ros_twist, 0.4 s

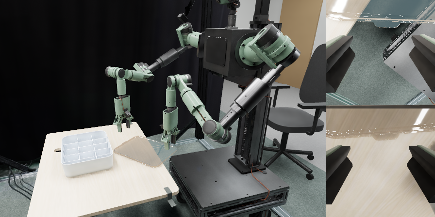R 618 -141 92, 0 1 -100, 82 58 1, 56. L 423 129 93, 0 0 -100, -75 -66 0, 55. Base. Camera 779 1123 677, -29 -89 -34, -95 30 0

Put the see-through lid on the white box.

right_twist: {linear: {x: 0.011, y: 0.013, z: -0.002}, angular: {x: -0.01, y: -0.02, z: 0.08}}
right_gripper: {position: 0.058}
left_twist: {linear: {x: -0.003, y: -0.011, z: -0.004}, angular: {x: 0.00, y: 0.00, z: -0.02}}
left_gripper: {position: 0.058}
cmd_vel: {linear: {x: 0.000, y: 0.000}, angular: {z: 0.000}}
